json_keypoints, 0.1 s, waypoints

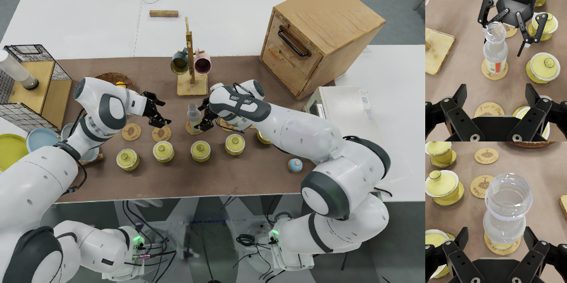R 506 25 107, 6 69 -72, 99 -11 -2, 88. L 486 141 202, 18 -58 -79, -95 -30 0, 87. Camera 12 -26 1025, 38 -2 -92, -4 -100 0
{"right": {"points": [498.6, -57.8, 193.7, 452.7, 31.1, 108.3, 559.6, 18.8, 105.9]}, "left": {"points": [464.4, 210.7, 296.7, 435.0, 124.7, 201.8, 537.2, 156.5, 201.7]}}

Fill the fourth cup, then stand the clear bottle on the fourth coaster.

{"right": {"points": [511.1, -41.3, 181.3, 467.9, 48.5, 95.5, 574.8, 36.0, 96.0]}, "left": {"points": [464.3, 210.3, 297.0, 434.8, 124.4, 201.9, 537.4, 156.8, 201.6]}}
